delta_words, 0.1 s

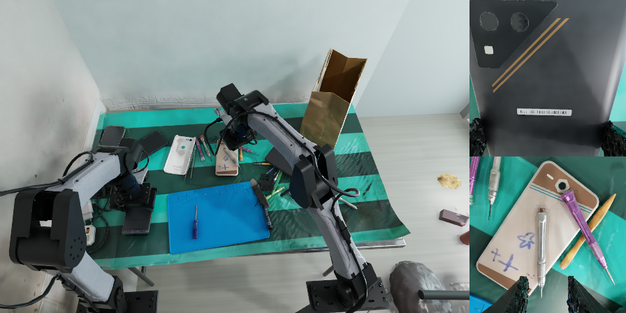R 1 771 565, -15 97 21, 83 0 56, 30. L -289 819 360, 1 100 -8, 100 0 2, 79. Camera 864, 0 83 56, 100 0 0

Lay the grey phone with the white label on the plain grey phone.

R left 9 down 20 tipaway 1 open 1 L left 5 up 3 away 9 tipaway 3 cw 1 close 16
